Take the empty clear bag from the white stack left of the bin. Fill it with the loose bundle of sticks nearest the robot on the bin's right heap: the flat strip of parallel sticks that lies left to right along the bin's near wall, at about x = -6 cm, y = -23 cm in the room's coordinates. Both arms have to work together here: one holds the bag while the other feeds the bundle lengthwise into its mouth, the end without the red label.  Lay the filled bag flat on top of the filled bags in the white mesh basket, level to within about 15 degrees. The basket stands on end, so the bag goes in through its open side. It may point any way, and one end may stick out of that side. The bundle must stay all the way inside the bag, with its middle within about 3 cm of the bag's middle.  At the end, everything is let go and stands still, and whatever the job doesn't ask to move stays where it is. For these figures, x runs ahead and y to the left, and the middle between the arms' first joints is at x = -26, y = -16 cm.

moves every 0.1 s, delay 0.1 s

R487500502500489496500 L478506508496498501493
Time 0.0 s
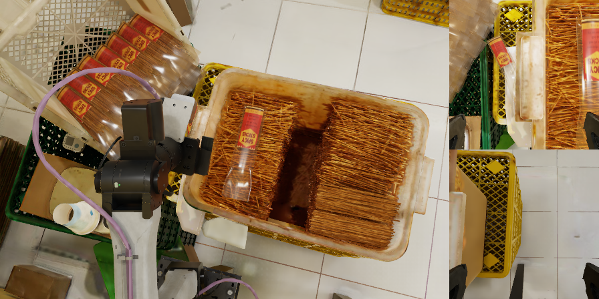C574 R592689273509588546598501479090 L460687305513587547597500474090

R475500503500478491500 L456512517492496502493
R464500505501469487495 L439520523488495502488
R461499503501465485495 L439524523487497502492
R463498503502465484495 L459540512487500501495
R465499504502465484500 L477554505488502501500
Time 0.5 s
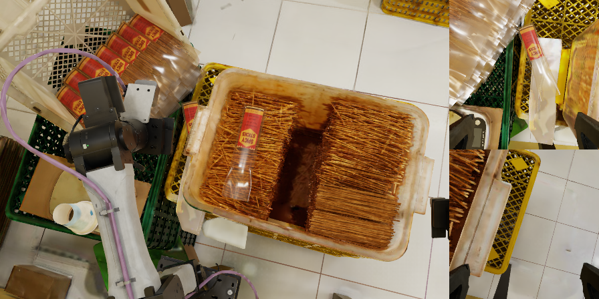C574 R581689275504587548599491509085 L439695313505593537599500486076

R465500505501464484500 L493567498489502501500
R465500505502464484500 L497574499490500502500
R464500505502464484495 L498575503491498503500
R464501505502464485495 L499574508493497503500
R464503504501465488495 L506560518495492500500
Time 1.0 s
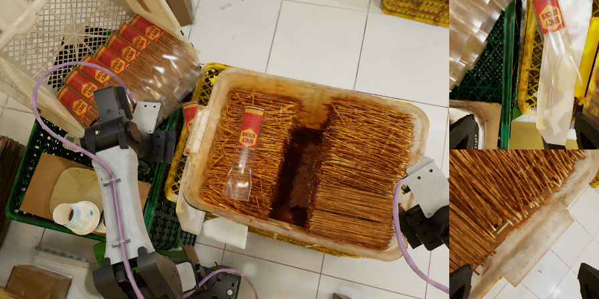C574 R565689276496587550581474552080 L436724311505598519599497486075

R465506504501466490500 L513547525496486498500
R467509505500468494500 L521531532498481496500
R467510504499469498500 L526523532498478494500
R466512503498470502500 L527519532497475492500
R464514501497470504500 L528516534497474491500
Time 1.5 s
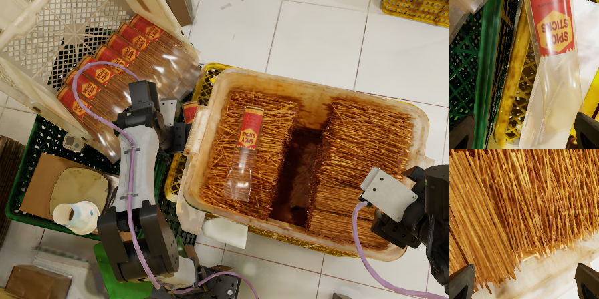C574 R553691278485587547552467579077 L443742319507599512600493502075

R461515499496470506500 L520510523498480493500
R461515498496470507500 L513504511499487495500
R470511498497477506500 L505499502499492497500
R480507497498485505500 L503498501499496498500
R488503496499492504500 L503498500499497498500
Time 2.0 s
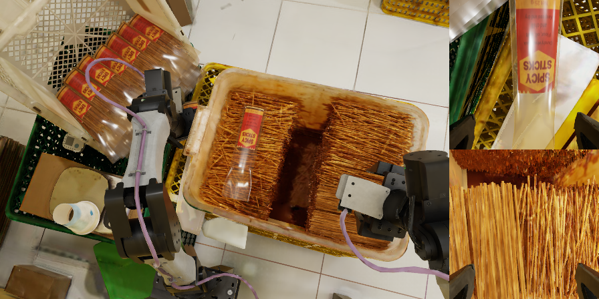C574 R543695279468588536527472592077 L448746326510599512597488520075

R491502496499495503500 L503498500
R493502496498496502500 L503498500
R493502496498496502500 L503498500
R493502496498497502500 L503498500
R493502496498497502500 L502498500
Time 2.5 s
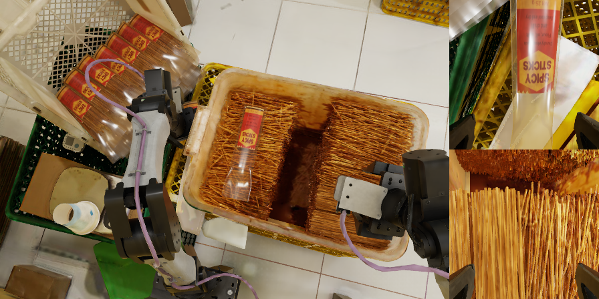C574 R542695279466587536524471593077 L448746326510599513597487521075

R493502496498497502500 L502499500
R494502496498497502500
R494502496498497502500 L501501498
R494502496498497502500 L501501498
R494502496498497502500 L501501498
R494502496498497502500 L501501498
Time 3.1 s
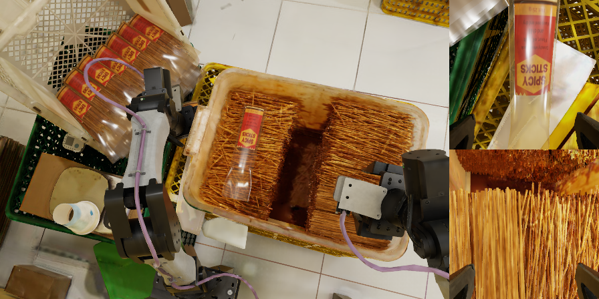C574 R542695279466587536523471593077 L448745327511598514597486522075

R495502496498498502500 L501501498
R495503496498498502500 L501501498
R496503496498498502500 L501502497
R496503496 L501502497
R496502497 L501502498
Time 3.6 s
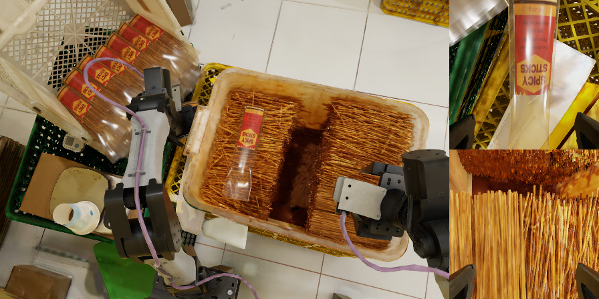C574 R541695278465587535523472593077 L448745327511598514597486522075

R496502497 L501502498
R497502497 L501502498
R497502497 L501502498
R497502497 L501502498
R497502497 L501502498
R497502497 L501502498
R497502497 L501502498
R498502497 L500502499
R499503498 L500502499
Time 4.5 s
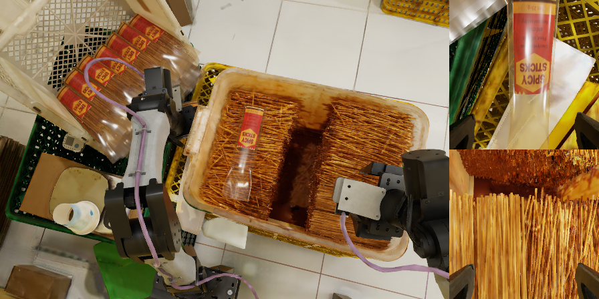C574 R540695278464586535522472593077 L449745327511599513597486522075

R499503498
R499503498
R499502498
R499502498
R499502498
R499502498
R499502498
R500502498
R500502498
R500502499
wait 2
R501507500499501498500 L501505499500502500500
R503512500498501496500 L503510499
R504516502499501495500 L504516498499503499500
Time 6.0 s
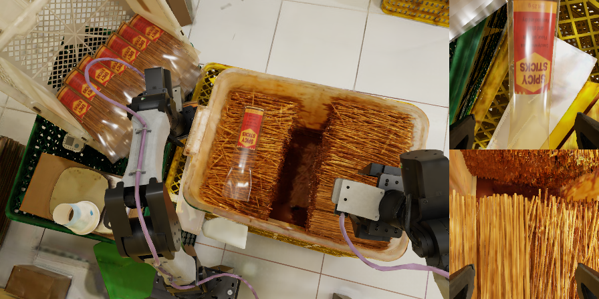C574 R540697277463587532521474594077 L449746326511599512597486522075

R507516505500502493500 L506520497499504499500
R507515507501503494500 L506521499500505498500
R506513507502503495500 L506519500501505499500
R506510507503502496500 L505517502501505499500
R505508507503502497500 L504515502501505499500
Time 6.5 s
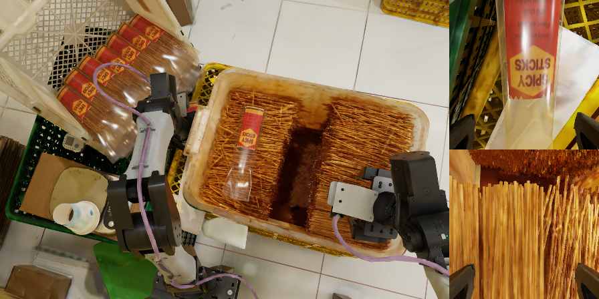C574 R540704277467590529520477595077 L451752324513599509597485520075

R504504507504502498500 L504514502501504499500
R504501506504502498500 L503510501502504499500
R504499506504502498500 L503509501501503499500
R504497505504502498500 L503510501501504499500
R504497505504502498500 L503511500501504499500
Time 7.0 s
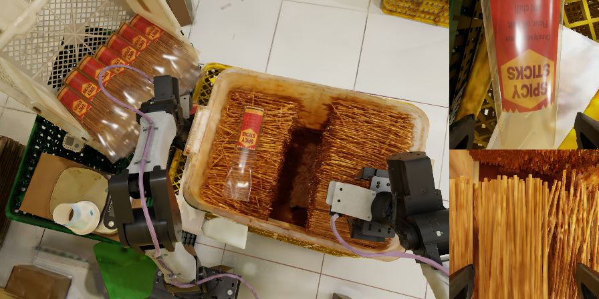C574 R541706277468590529520477595077 L452756325515599508597484517075

R504497505504502498500 L503511500501504500495
R504497505504502498500 L503508499501503500500
R504497505504502498500 L502506500
R504498505504502498500 L501504500
R504498504503502498500 L501504500
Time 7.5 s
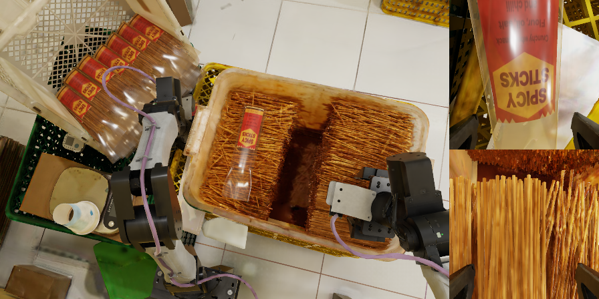C574 R541706277468590530520475595077 L453758325515598508597484515071

R503499503 L501504500
R502500502 L501504500
R502500502 L501504499
R502500502 L501504499
R502500502 L500503499
R502500502 L501503499
R502500502 L501504499
R502500502 L501504499
R501500502 L500503499
R501499501 L501504499
R501500501 L501503499
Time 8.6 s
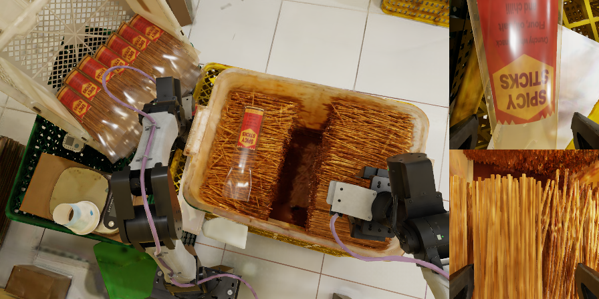C574 R541706278469590532521474594077 L453758325515598509597484515071

L501504499
R501500501500500500492 L501503499500502500492
R501500501500500500492 L500503499500502500492
R501500501500500500484 L501503499500502500484
R501500500500500500484 L501503500501502500484
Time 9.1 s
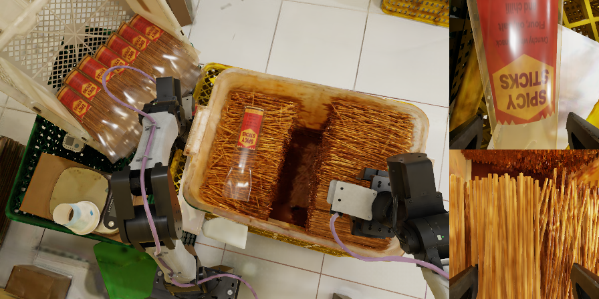C574 R541706278470590533521473594067 L453758325515598509598484515060

R501500500500500500484 L500503500501501500484
R501500500499500500487 L500503500501502500484
R500500499499500500492 L501503499500502500484
R500500499 L501503499500502500492
L501503499501501500492
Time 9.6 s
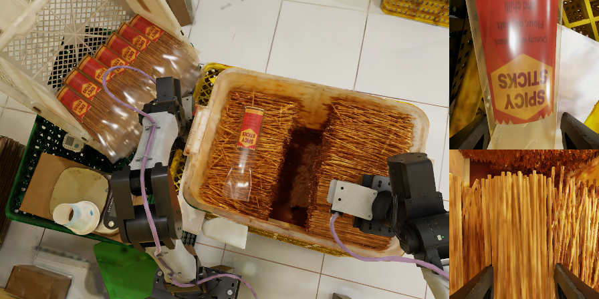C574 R541705279470590533521473594044 L453758325515598508598484515054

L500503500501501500492
L500503500
L501503499
L500502499
L500502499
L501502499
L501503499
L500503499
L501503499
L501502499
L501502499
L501502499
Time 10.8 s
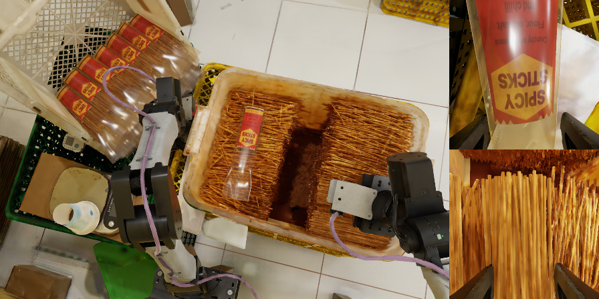C574 R541706278470590533521473594044 L453758325515598508598484515054

L500502499
L500502499
L500502499
L501502499
R498494498499500497500 L494497494502504503490
R496488497498501494500 L488492489503506506490
R494484496497503491500 L482487484504508509490
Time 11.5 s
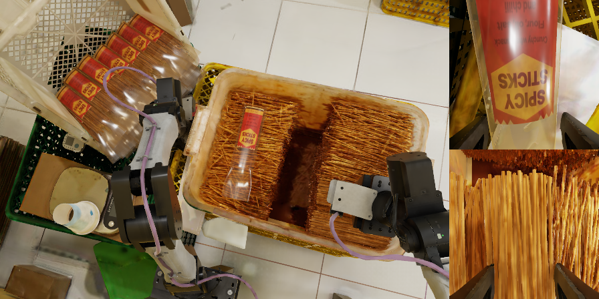C574 R541705278471590531521474594044 L453759325515598509598484513054

R494484494496505489500 L477483482505508512490
R483494491495507486492 L474480484506509513490
R473503489494508484492 L472477486507508513490
R464509488494509483484 L470467488507512510490
R464510490495511482484 L468458487506516507490
